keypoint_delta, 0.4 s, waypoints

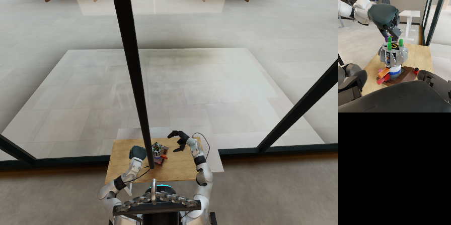R 24 828 474, -92 25 -31, -32 -1 95, 87, tips -31 25 124, -34 125 124, -58 39 54. L -175 858 389, -33 93 15, 46 2 89, 55, tips 16 46 128, 17 107 127, 46 35 50. Camera 1056, 1 75 66, 100 -1 0

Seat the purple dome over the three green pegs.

R500500500502500495498500505t500501500i500499500 L548412534516503473541507561t500500500
